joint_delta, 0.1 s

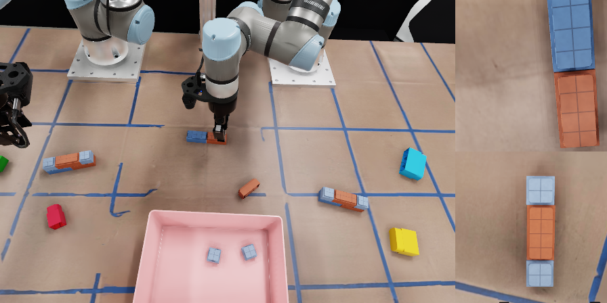R joints 68 -91 116 -115 -90 234, 468 -420 181, 0 0 -100, 97 24 0, 50. L joints -117 -102 -120 -46 95 74, 388 53 82, 7 5 -100, -98 18 -6, 50. Camera 812 19 714, -49 6 -87, 2 100 6

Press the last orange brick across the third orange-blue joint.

L490428506637637676500
